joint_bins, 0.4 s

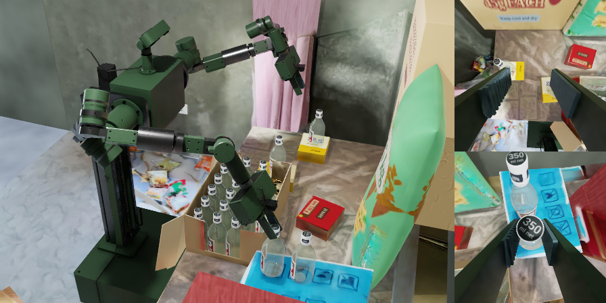R joints 47 54 -52 -77 110 52 37, 630 -503 321, 56 -8 -82, -14 -99 0, 27. L joints -18 67 -22 -103 -84 111 -78, 517 254 367, 47 2 -88, 3 -100 0, 52. Camera 872 -1534 1303, -28 77 -56, 94 34 0

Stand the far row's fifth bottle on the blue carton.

128 128 128 128 128 128 128 157 128 128 128 128 128 128 128 154
